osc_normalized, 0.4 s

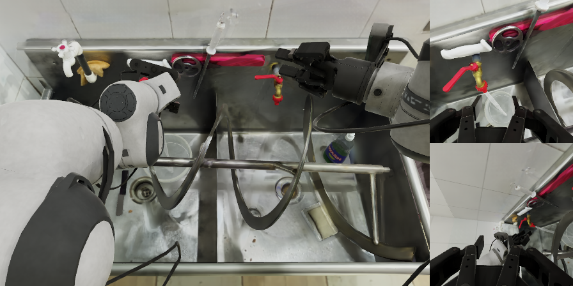R 505 -144 782, 56 79 -26, 0 -31 -95, 45. L 600 154 519, 59 -6 -80, -27 -96 -12, 55. Camera 73 3 1250, 47 -1 -88, -1 -100 0

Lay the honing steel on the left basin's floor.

[0.000, 0.000, 0.000, 0.000, 0.000, 0.000, -0.02, 0.207, -0.344, 0.251, 0.024, -0.233, -0.171, -0.25]
